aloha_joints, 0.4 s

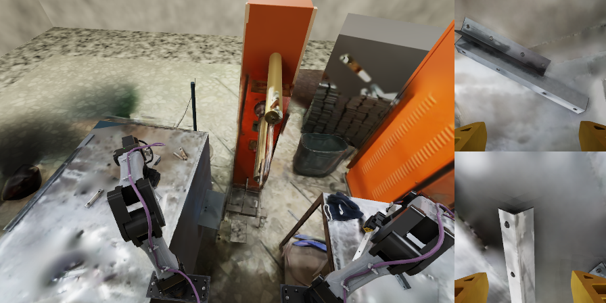R joints -50 112 83 -64 0 -11, 225 -496 51, -4 5 -100, -63 -78 -1, 53. L joints 30 107 87 -56 0 41, 351 434 108, 22 12 -97, -17 -97 -16, 56. Camera -94 67 852, 65 4 -76, 9 -100 2
[0.525, 1.861, 1.516, -0.970, 0.009, 0.716, 0.60, -0.877, 1.957, 1.447, -1.119, -0.005, -0.190, 0.57]

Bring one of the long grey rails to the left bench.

[0.525, 1.861, 1.516, -0.970, 0.009, 0.716, 0.60, -0.857, 1.901, 1.424, -1.114, -0.011, -0.176, 0.56]
